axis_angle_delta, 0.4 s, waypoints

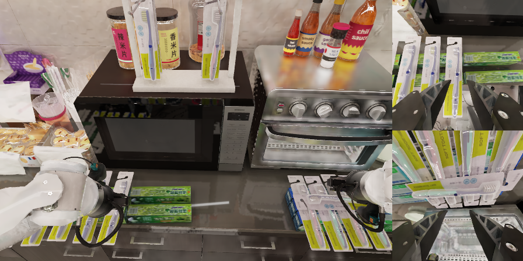R 505 -430 118, 58 -6 -81, 11 99 0, 45. L 418 206 100, 45 -2 -89, 3 -100 3, 34. Camera 82 -42 696, 74 5 -68, 6 -100 0

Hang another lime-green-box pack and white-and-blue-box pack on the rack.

right position: -0.7 -0.5 0.2; rotation: 0.66 0.25 -0.71 20.7; gripper: 3.4
left position: 0.0 0.0 0.0; rotation: -0.75 -0.63 -0.20 0.1; gripper: 3.4
